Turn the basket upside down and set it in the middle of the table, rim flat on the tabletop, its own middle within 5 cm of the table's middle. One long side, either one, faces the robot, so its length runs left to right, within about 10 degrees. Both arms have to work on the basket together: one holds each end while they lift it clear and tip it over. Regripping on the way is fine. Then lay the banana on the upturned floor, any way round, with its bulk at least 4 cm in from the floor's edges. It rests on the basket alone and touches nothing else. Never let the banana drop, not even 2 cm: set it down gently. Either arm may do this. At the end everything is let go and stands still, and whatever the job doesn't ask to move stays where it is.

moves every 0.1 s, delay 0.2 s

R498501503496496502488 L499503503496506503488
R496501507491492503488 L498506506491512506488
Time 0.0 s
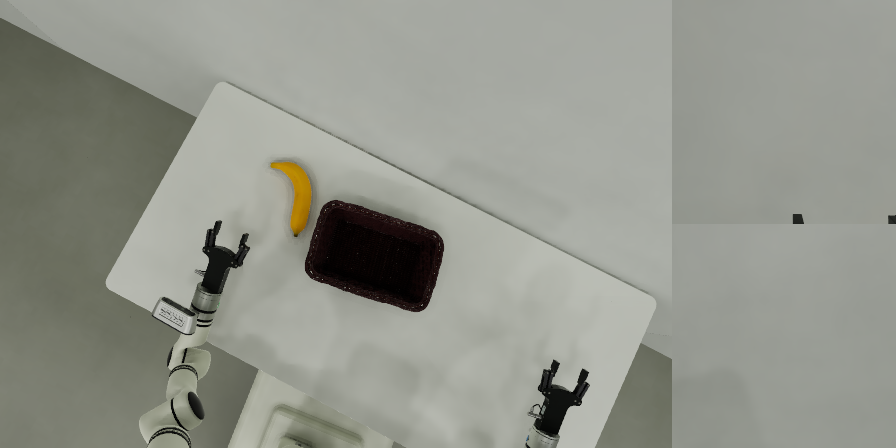C584 R624778203530478593595511471060e568753120 L445772274535467587589483458060e425752183

R494501507489491503492 L495509506489513508492e487502481
R493503508489491503500 L497510504488513508500
R491503509488491503500 L497508506488513507500
R491502510488491504500 L498507506489512507500
R489502511489492504500 L501507506488512507500
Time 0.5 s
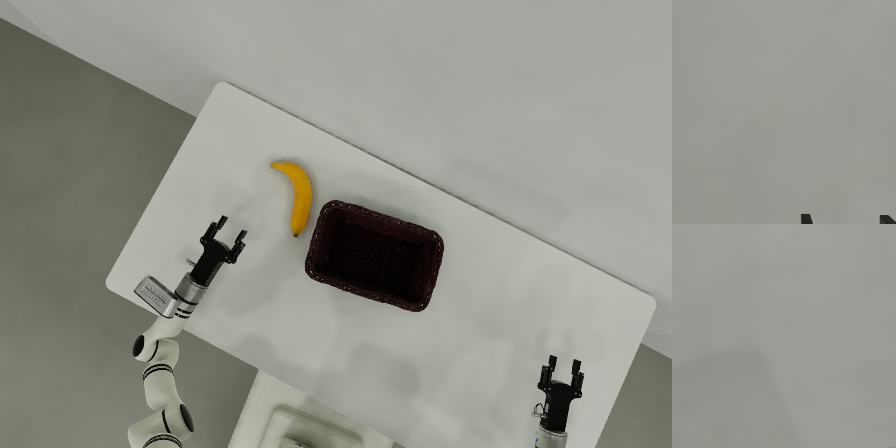C584 R621779208517495598597515483048e564754114 L445775277556485581579480442048e420752179

R487503513489492504500 L502506506487512506500
R485503515489492504500e514492486 L504506506486511506500
R485502515488493504500e517490486 L506505507486511505500
R482502516488494505500 L509505506485509506500
R480502518488494504500 L512504506484507506500
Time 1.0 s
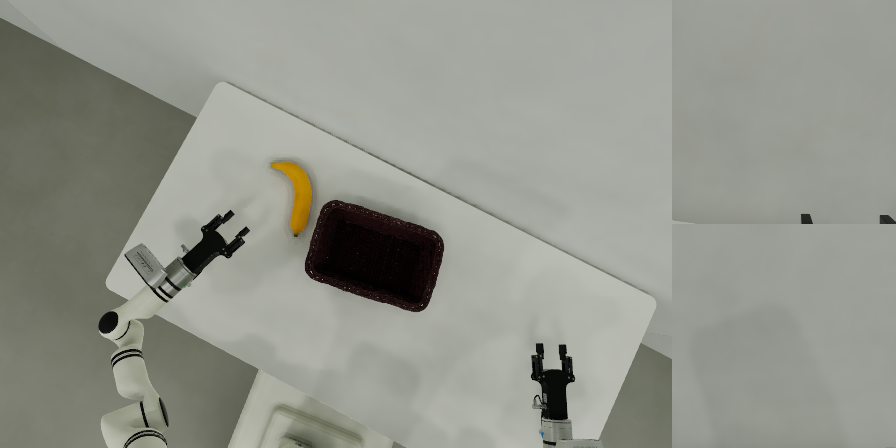C584 R614780215502516599597523494048e569751108 L448779279573509568567470432048e410747183

R477503520487495504500 L515504505484505507500
R476501522487495504500 L516506505484503507500
R474501523488496503500 L517504504485502509500
R474501524488497502500 L518504503485500510500
R482500516492497500500 L511501504493500507500
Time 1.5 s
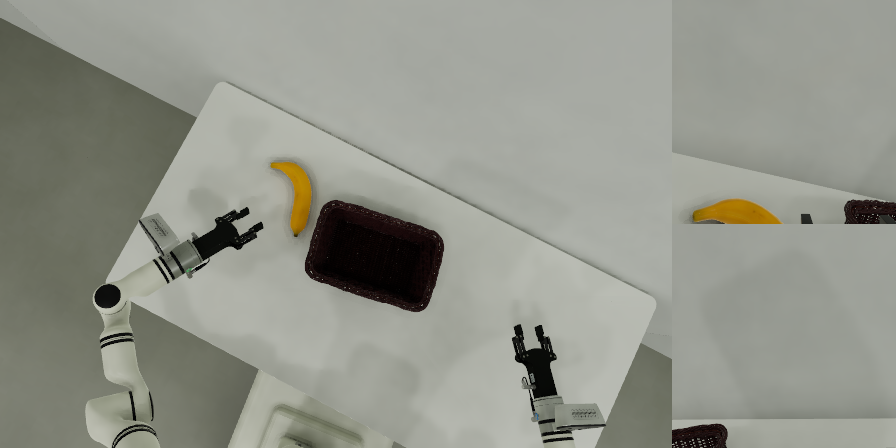C584 R602782225491538592594534495048e579746106 L456782281577536553564454438048e405743189

R483499516493497500500 L511502503494500507500
R478503520490499502500 L515504502488498508500
R478500519492497500500 L514499503493499507500
R479499518492498500500 L513500503494499509500
R476502520490500501500 L517503501490498511500
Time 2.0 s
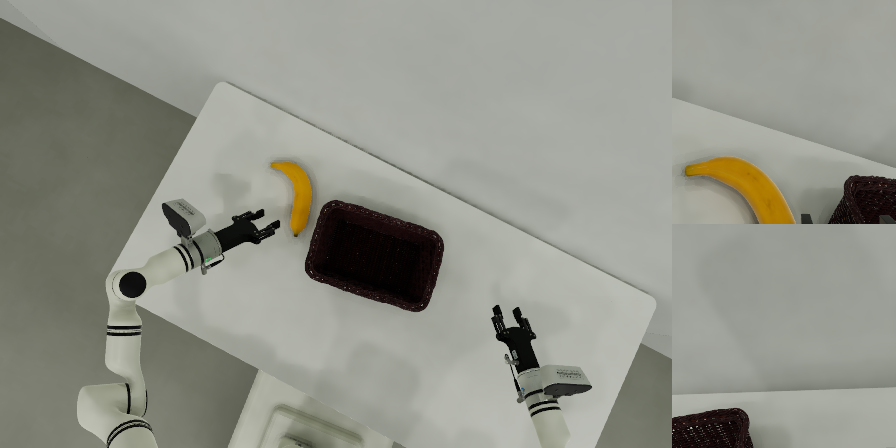C584 R591784234487553584592538490048e587741114 L464784282571555545571451449048e403739193

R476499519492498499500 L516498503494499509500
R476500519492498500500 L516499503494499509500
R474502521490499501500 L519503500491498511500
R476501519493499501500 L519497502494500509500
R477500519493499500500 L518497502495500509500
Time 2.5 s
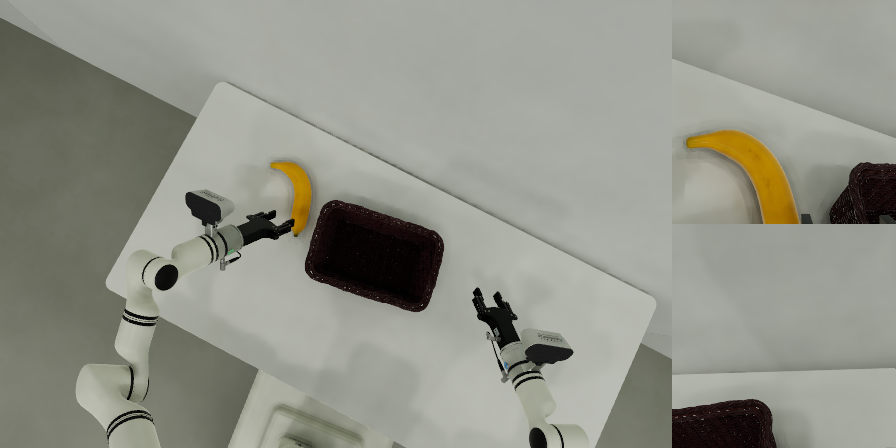C584 R581785243486566574591538484048e590738129 L471786282558572537580455461048e406734202

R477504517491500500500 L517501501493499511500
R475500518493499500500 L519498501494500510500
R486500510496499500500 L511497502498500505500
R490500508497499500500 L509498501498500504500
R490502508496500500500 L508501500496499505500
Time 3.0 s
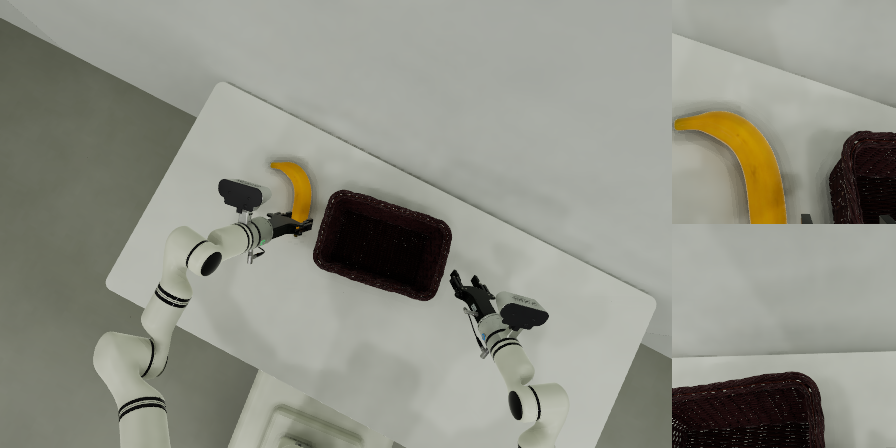C584 R570786251485575565591537479048e587735147 L480786282545584528587464467048e416727215

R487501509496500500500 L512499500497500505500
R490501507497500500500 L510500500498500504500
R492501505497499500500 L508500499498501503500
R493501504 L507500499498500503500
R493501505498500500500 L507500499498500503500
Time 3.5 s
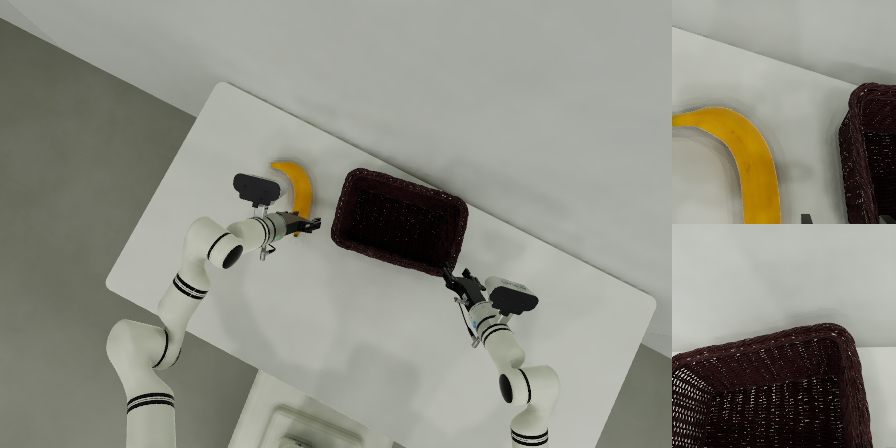C584 R565786255485578560591536477048e584732154 L484786282538589524590469470048e422723219

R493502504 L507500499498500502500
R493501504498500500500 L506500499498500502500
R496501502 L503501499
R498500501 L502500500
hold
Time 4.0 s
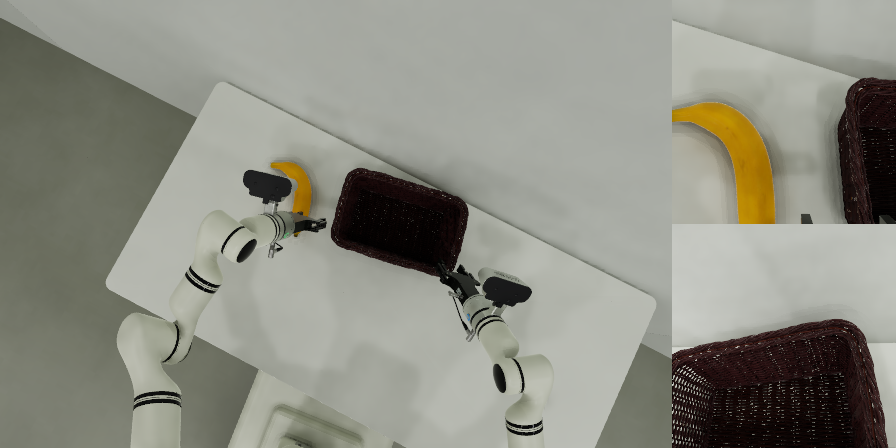C584 R562787257485580558591535476048e582730158 L486786282535591522592472471048e427721222

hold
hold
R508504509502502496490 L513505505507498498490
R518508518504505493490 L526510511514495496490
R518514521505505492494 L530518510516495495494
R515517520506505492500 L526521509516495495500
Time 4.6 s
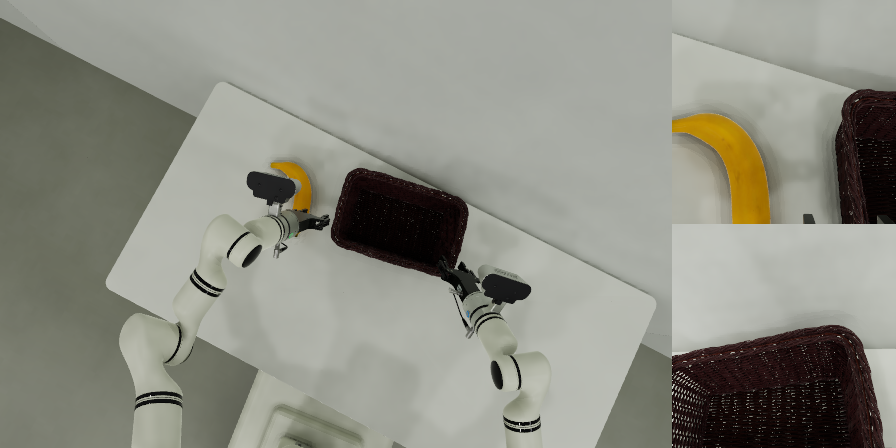C584 R565788259489580559591532474042e581730159 L490787284535589529592473472043e428723220

R508524516504503494500 L522527506510497496500
R503527513502501497500 L518529504505499498500
R502524511 L515526505
R501514508 L512515503
R499511506 L509511502
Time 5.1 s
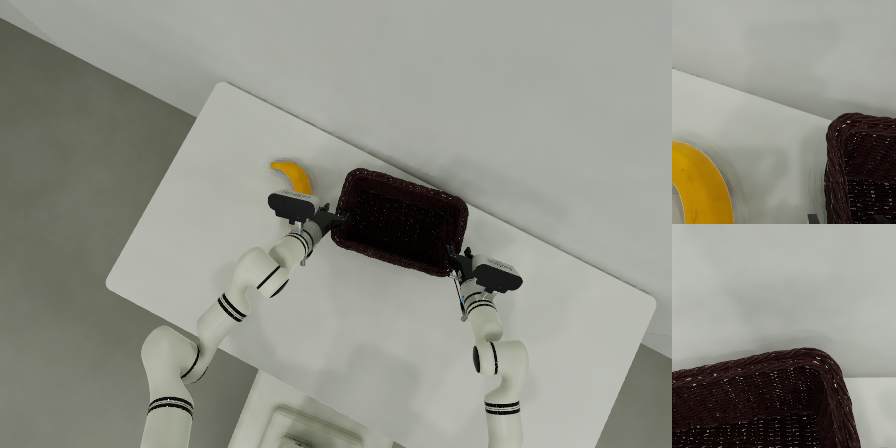C584 R570799268500576565592525471039e575732162 L501799289537580548592473472039e432735213

R498512506 L506513502
R498510504 L505510501
R499503503500501500461 L503503500501500499461
R500499501501501500461 L502499500501500499461
R500499501501500499474 L500501500500499500474
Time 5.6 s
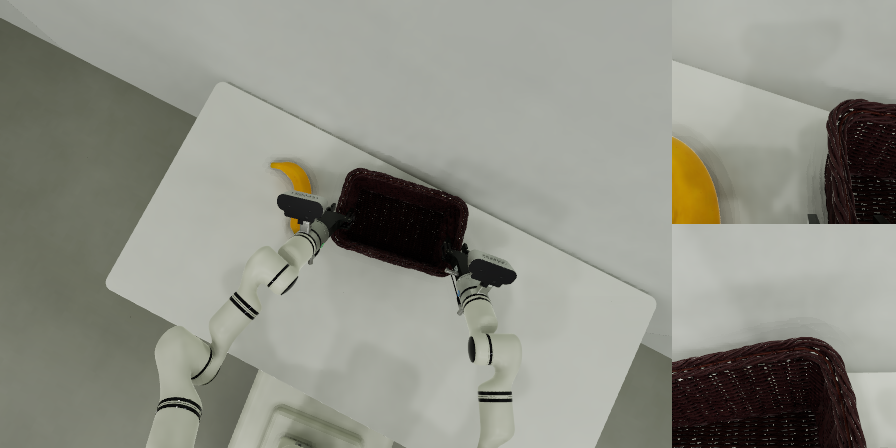C584 R570805270500576565592525470033e571732165 L504805290538579548592473472033e437735212

R499499501500500500484 L501500500500499500485
R499499501500500500484 L501499500500500500485
R499499501500500500484 L501499499500500500485
R499488501 L501489500
R499477501 L502478500
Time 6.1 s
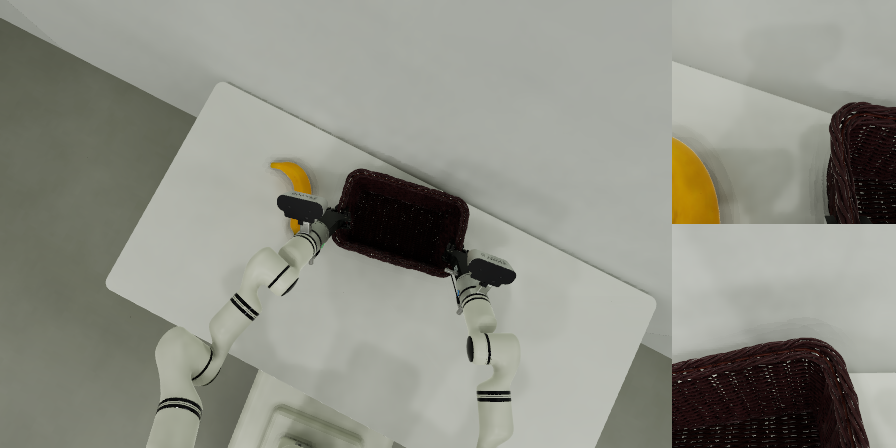C584 R570805270501576565592524470016e571732165 L504805290537579549592473473016e437736212

R499481502 L502482501
R499493502 L501493501
R498499501
R498499501
R498499501
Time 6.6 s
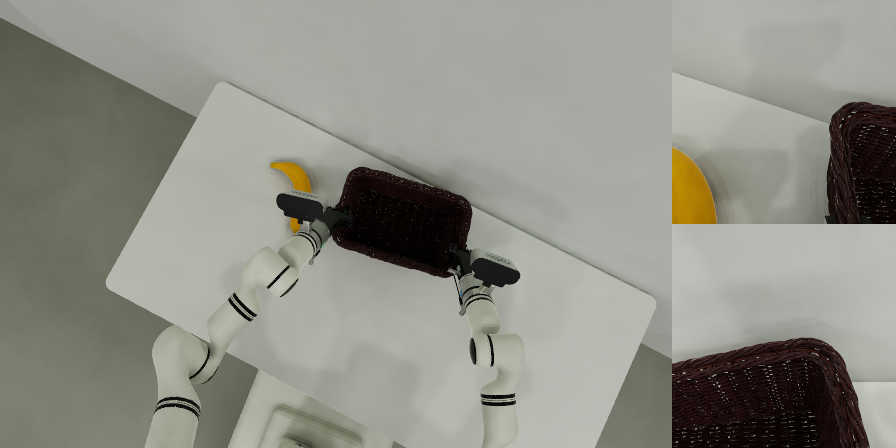C584 R571799270501576565592524470016e573732164 L504799290537579549592473473016e435735212

R498499501
R498499501
R499499501
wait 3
R495497486 L497498488500501499490
R491495472500501500490 L494495475500502499490
R492498474 L495498477
R493499473500502500490 L495500476499502500490
R491499467 L494499471500503500490
R491500466500502500490 L493501470
R491502466 L494504470499502500490
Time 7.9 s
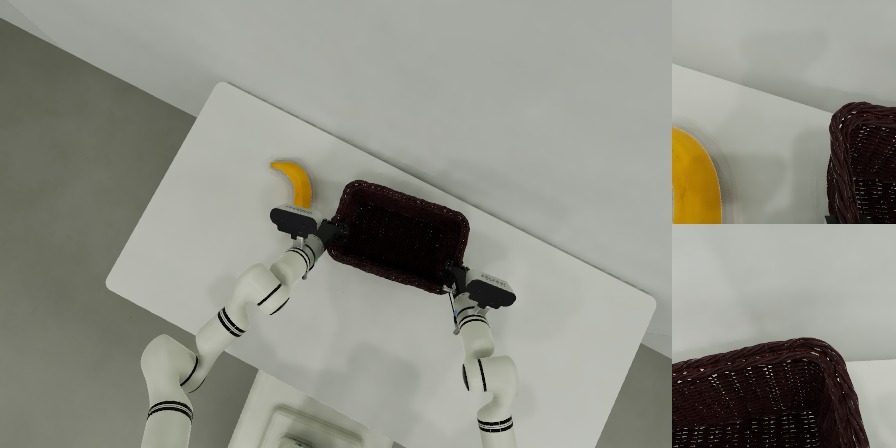C584 R567797259503576565591525467016e575739154 L501797281539578548591473470016e429739207

R490504465499502500490 L493505469
R490505467 L493505470499502500490
R490510468500502500490e500510473 L493511472
R491515467e499510470 L494516471499502500490
R492516471500501500490 L495517473498502499490e487507481
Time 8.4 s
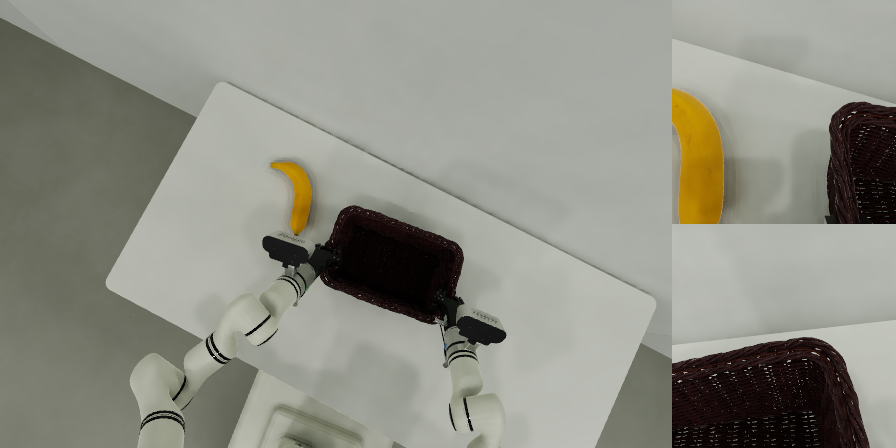C584 R564797244505576565590524465016e575746142 L498797268540579547591473467016e423745199

R495514483 L497515484e490503489
R497515493 L498515493
R499509498500500500520 L500509497500500500521
R499505498499500500520e504498501 L501504498500500500521
R500502499499500500517e505498502 L501501499500500500517
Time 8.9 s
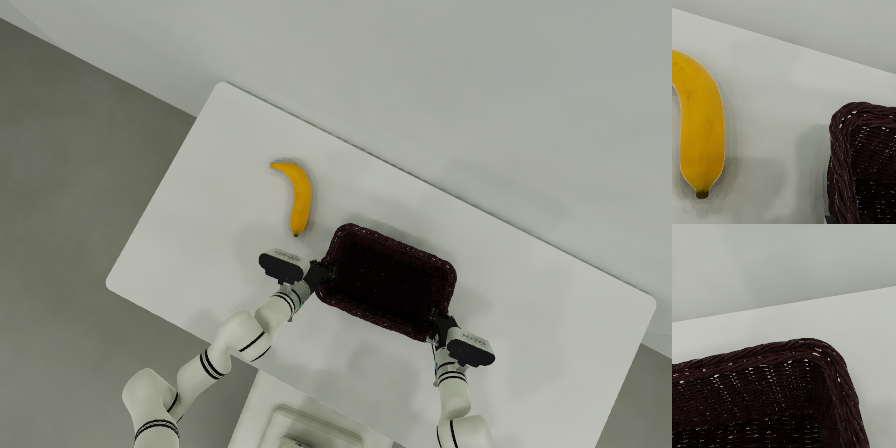C584 R560804233506575565589525463017e573750131 L496804258542579545590473465017e419748191

R505502498 L497502501
R506503497 L497502501
R507503497 L497502501
R506503497 L497502500
R507503506493498503500 L502501508494502502500
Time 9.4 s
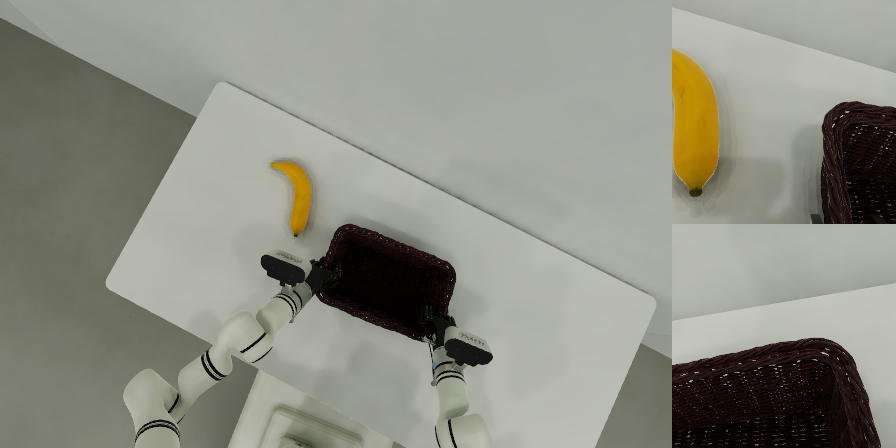C584 R559804233505576565589526463035e574749132 L497805258542579545589473464035e419747192

R508502515487495508500 L506501516487504503500
R510496523486494509500 L510496524487506503500
R508496523486493510500 L511495522487506503500
R507496522486494510500 L510495521487505503500
R506495520488496509500 L510494519489505503500
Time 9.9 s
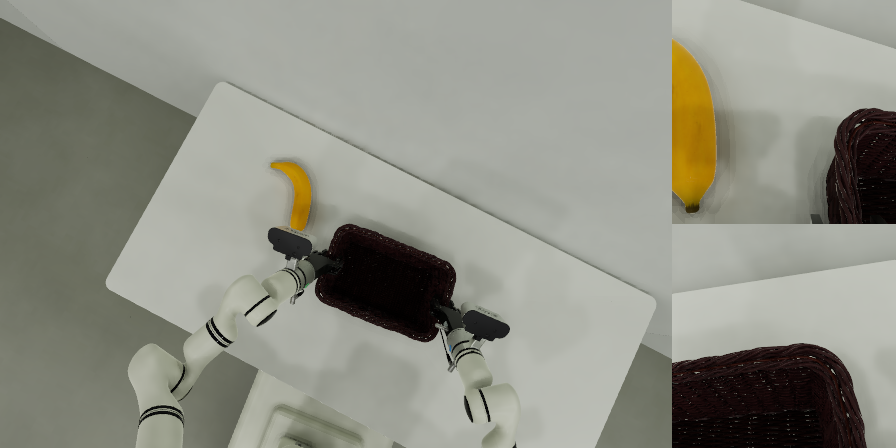C584 R563806238493586550589528465035e580740146 L498806263541587528588470464035e425740205

R502496516492496506500 L508495515492503502500
R500497509496498503465 L506495508496501500465
R499497503499500501465 L503496503499500500465
R499499500500500500477 L500499501500500500477
R500500500500500500488 L499499501500500500486
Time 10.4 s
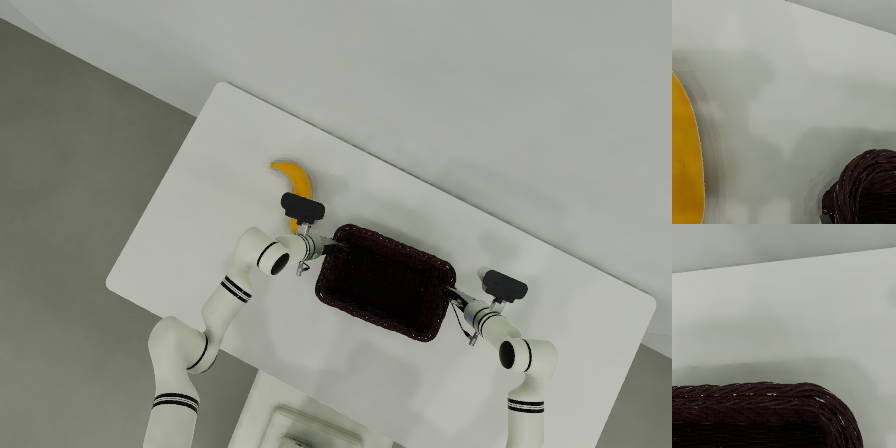C584 R565805245480591535589532467018e580727163 L501805269539591512587467464019e437728218

R500500501500500500488 L499499502500500500486
R500500501500500500488 L499499502500500500486
R500488501 L499488501
R500478500 L499478501
R501483501 L500483502
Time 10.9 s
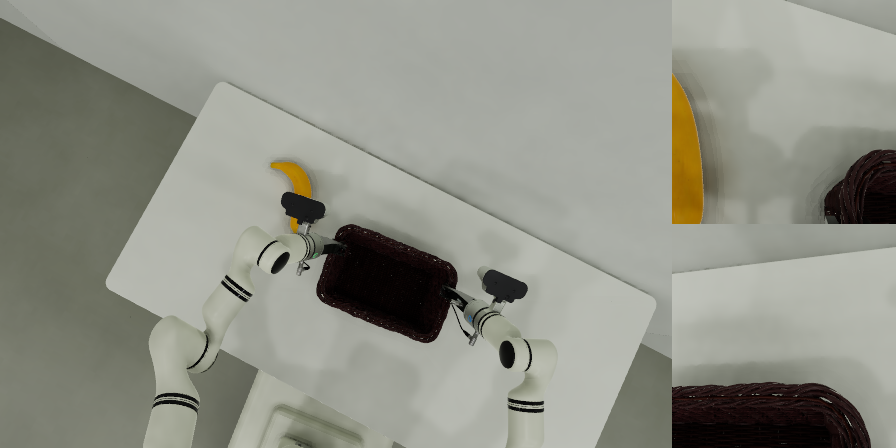C584 R565805244480592535589532467012e580727163 L501805269539591512587467464015e437728218

R501494501 L500494501
L499500500
hold
hold
R501491500507500498490 L500492501507500497490
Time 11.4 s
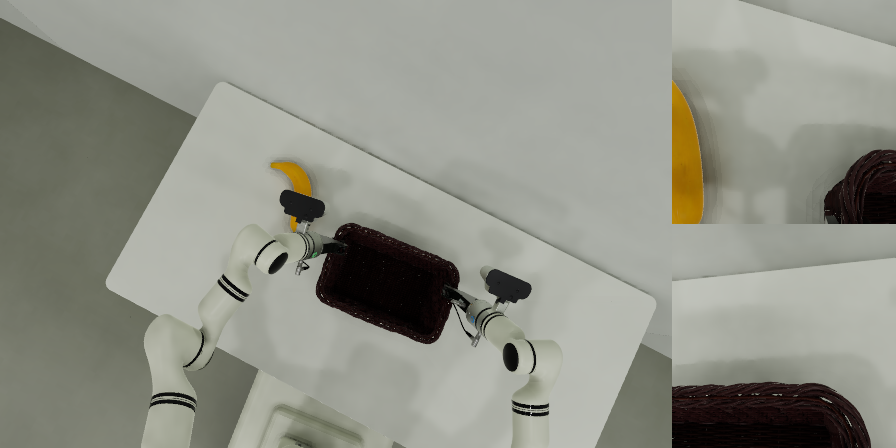C584 R565800245480591535589532467012e582726162 L501800270539591512587467464015e434727218

R501483500514500496490 L500484501514500494490
R500480498518499495490 L498481499517501493490
R499479498519499495490 L498480499517501492490
R500478498520498496490 L499480498517501491490
R500478497520498496490 L498482497516501491490
R501481496520498496490 L499484496516501491490
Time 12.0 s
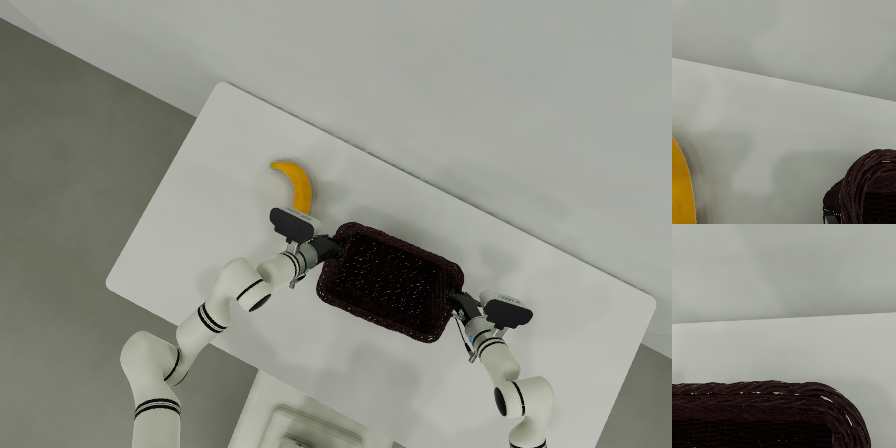C584 R565790245486580559592533477012e586734147 L502789271549580535583469454015e422735209

R500482496520498497490 L498485497516501491490
R500486495519498497490 L499489496516502491490
R500489496519497496490 L498492497516502491490e490518457
R500494496519497496490e482513462 L498497497516501491490e492515458
R501496496520498496490e485509467 L498501496516501490490
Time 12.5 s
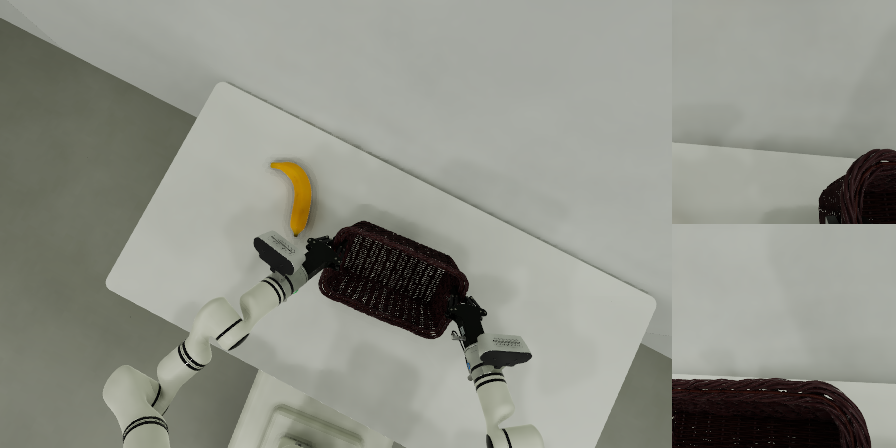C584 R565781244488555582595531494012e585743125 L503780270563556554575472440014e412744193

R500502496519499497490 L497505497516501491490
R499503497519498496490 L496507499516500492490
R499505498519499495490 L496511500517500492490
R499508498519500495490 L497513501518500492490
R498510499518500495490 L496514503517500493490
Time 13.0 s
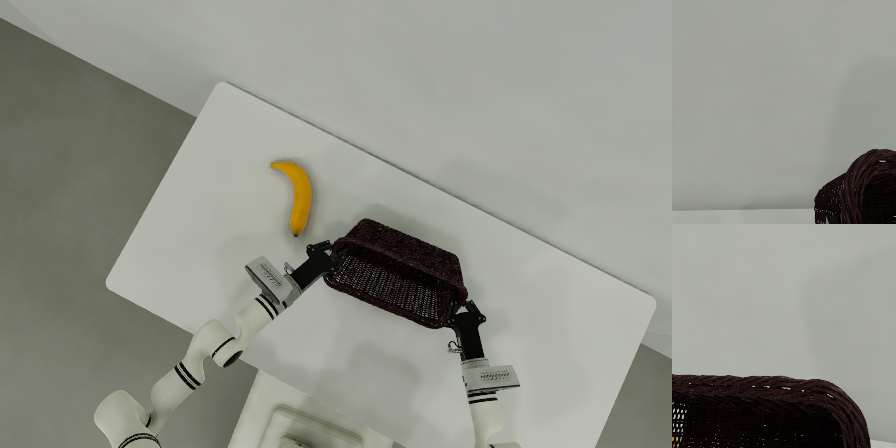C584 R566782242488526596598519507012e582745113 L504781268572526564569481430014e408746182

R500510500515500495490 L498513503514500494490e524505516
R500508501512500496490 L498512503511499495490
R501502501507500498490 L499506504506499497490
R500502501504500500490 L499506503502499499490
R500504501504500500490 L498507503502499499490
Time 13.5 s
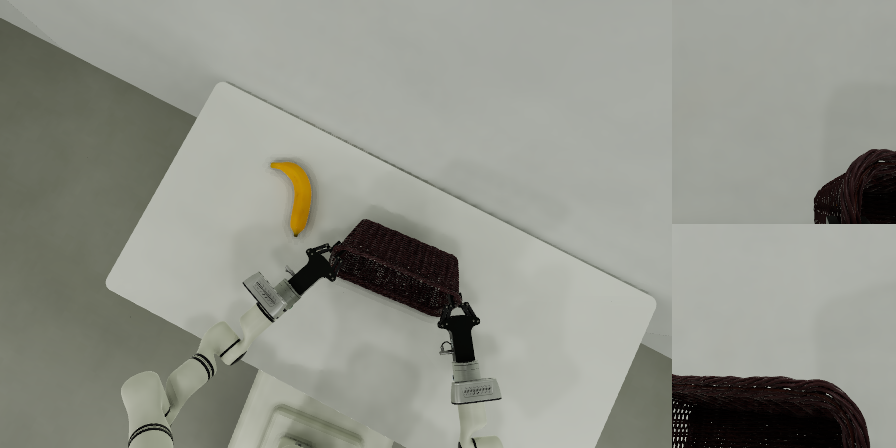C584 R565788241488503599599508512012e578748121 L504787267574502567567492426013e415748188

R500505501503500500490 L497510503
R500503500503500500490 L498508503501499499490
R500502500503501500490 L498507503501499499490
R500502500501501501521 L498506502501498500520
R500502500500500501521 L498505502500498501520
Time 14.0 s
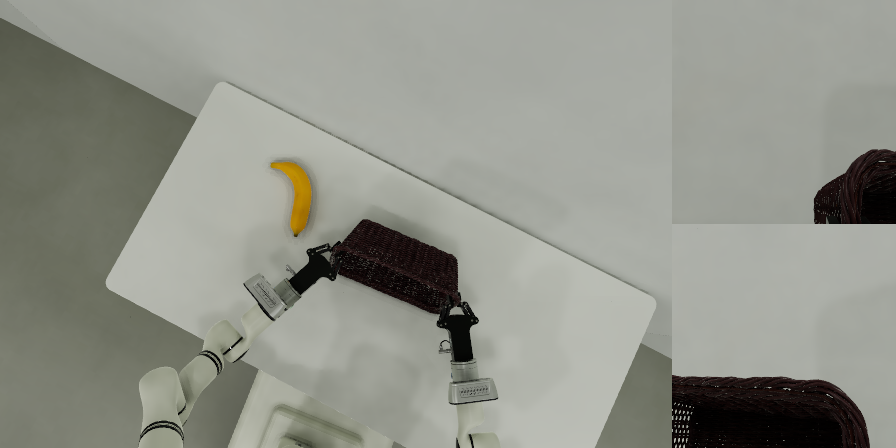C584 R565790242488498599599506512013e574750126 L504790267575498567566493425014e422749189

R501502500500500500517 L499503501499499500516
hold
R497500500
R498500500
hold
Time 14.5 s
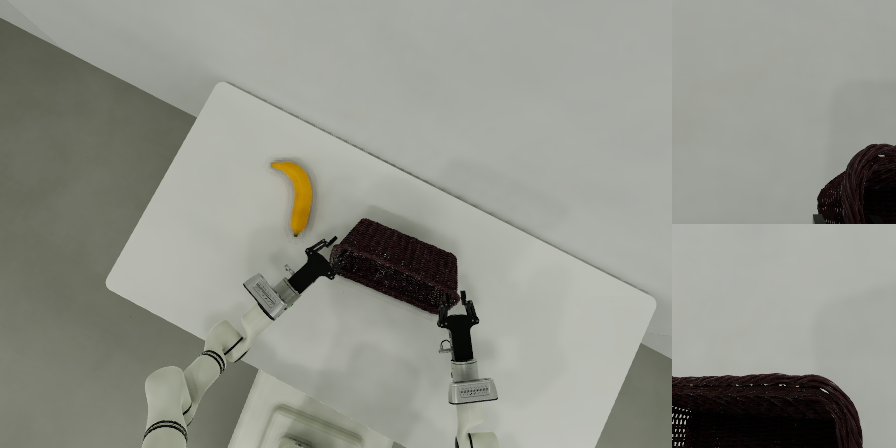C584 R566791242489497599599506511032e574750127 L503791268573498568568494427032e423749189

R499500500496501501500 L500500500496500502500
R499501500491501502500 L500500500493499505500
R503500498490502502500e516492478 L495502501492498507500
R505500498490503502500 L493505501491497507500
R502501498490503502500 L494504501492498507500
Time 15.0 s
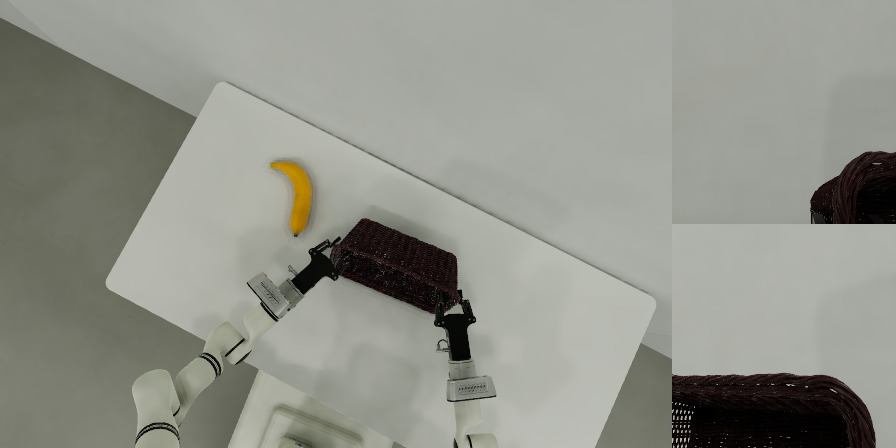C584 R565791242489505599599508510032e576749123 L505790268573505568568492427032e418749188

R503500499490503502500 L495504500492498507500e485496492
R503501499490503502500 L496503500492498507500
R503500499490502502500 L497503499491498506500
R501500499490502502500 L497504498491499507500
R501500499490503501500 L500504496491499506500
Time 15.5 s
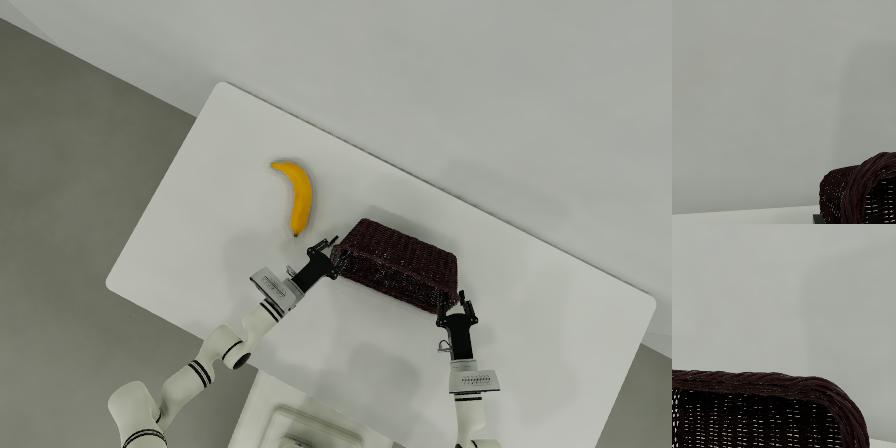C584 R565792242493523597599511504032e576749115 L503791268569523569572491431032e411748182

R500500499490503501500 L501503497491499506500
R501500499490503502500 L502503496491499506500
R501500499486502502500 L502502495489500509500
R500500499482502501500 L502503495485500512500
R499497500481501501500 L503501496485502512500
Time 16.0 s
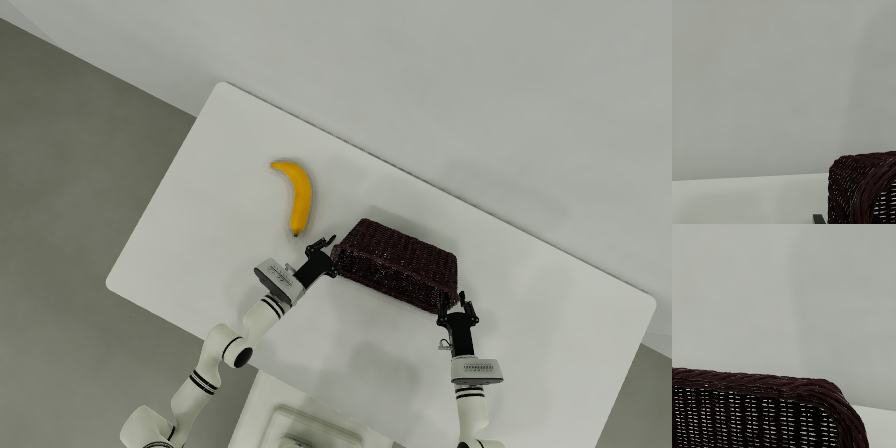C584 R566792241496542591599513498032e565753115 L502792269563542565575489435032e418752175

R498497501481500501500 L505499496485503512500e504491545
R500497501481498501500e536485543 L502498499485504513500e497483556
R499496502481497502500e543477544 L498496503487506514500
R503497501481496501500 L499497502485505511500
R500496502482495503500 L500497501484505510500
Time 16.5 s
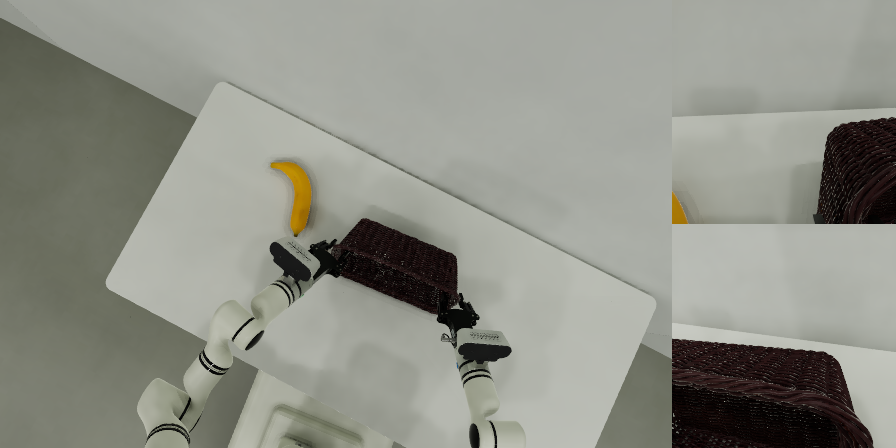C584 R565793240494571570598516492032e568752132 L502793266553571547576486436032e426750189

R500496502486496504500 L500496501488505508500
R501496502490497504500 L501495502491504505500
R500498500491498504500 L500498501491503504500
R501498500491498504500 L499498501491503504500
R500498501495498502500 L500497501496502503500
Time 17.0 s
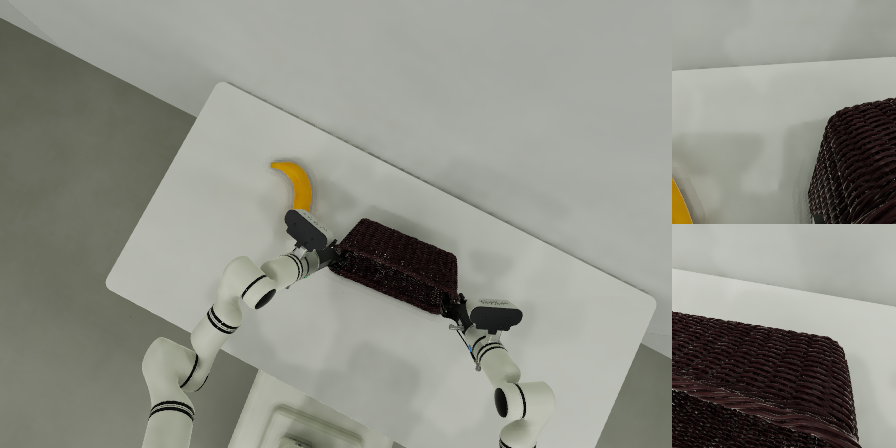C584 R565793239486586549598520494032e578740150 L502793266545586524573480435032e431739208

R501498502 L500497502
hold
L498500501
L498500501
L498500501
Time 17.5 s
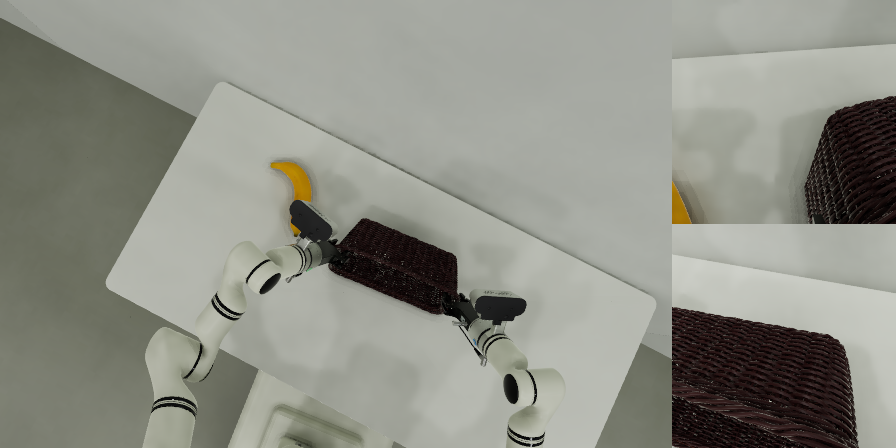C584 R565792240483589543597522494032e579736155 L502792266543588518572478434032e434734213

hold
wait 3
R501500501500500500493 L499501500499500500493
R501500501500500500493 L499501500499499500493
R501500501500500500470 L500500500500499500470
R500500501500500501473 L501500499500500500474
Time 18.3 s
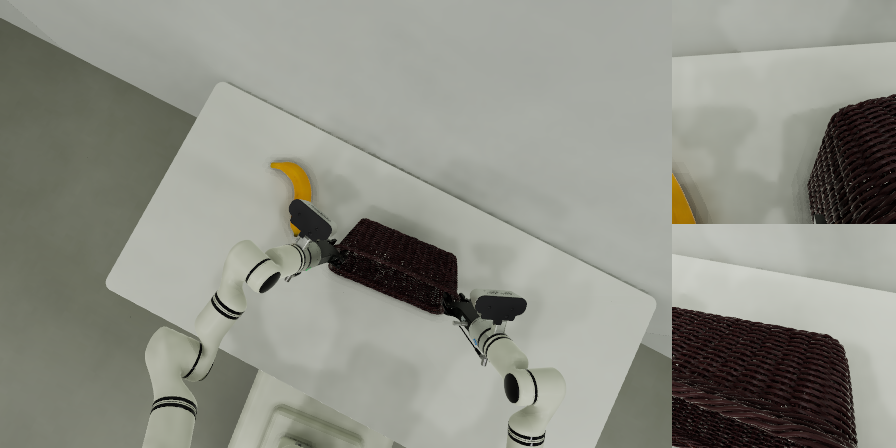C584 R565792240483589543597522494028e579736155 L502793266542589518573478435028e433734213

R501490497504500499485 L497491496504500498486
R500479493509500498485 L495480494508499496486
R499479491514500496485 L494481491512499494486
R498483490516500495490 L494485491515499493490
R498489491516499495490 L493491493515499493490
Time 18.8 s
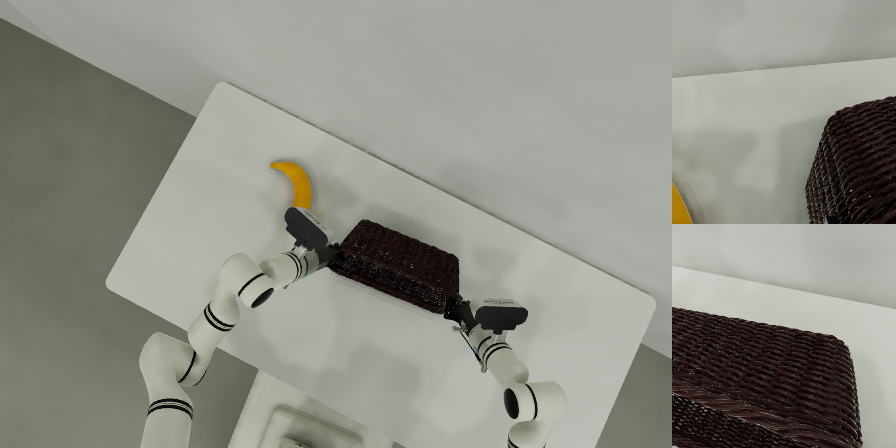C584 R564786239484585551598520497016e579739149 L502786265546585525571481432015e430738209

R499491494517499495490 L495493496515498493490
R500495497517500495490 L496497498516498492490
R501497498517501495490 L496499500516498492490
R500500498517501495490 L495502500515498492490
R501502498517501495490e480508455 L496503501515498492490e482506457
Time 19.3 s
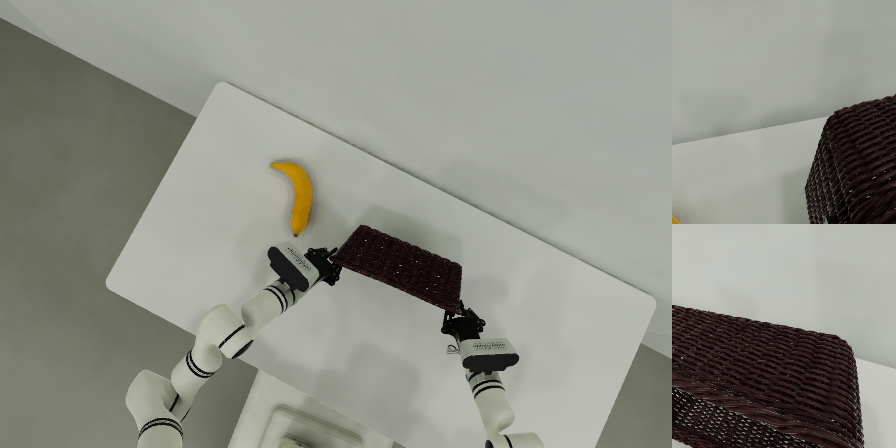C584 R563781236490567574599510505016e574749129 L501781262557567548569494428015e420748190

R500506497517501495490e483503456 L495506500515498491490e481502460
R499508496517501494490 L495507500516499491490
R498512493516501494490 L494511497516499491490
R498513492517501495490 L493511495516499491490
R496516488517501495490 L491513491515499492490
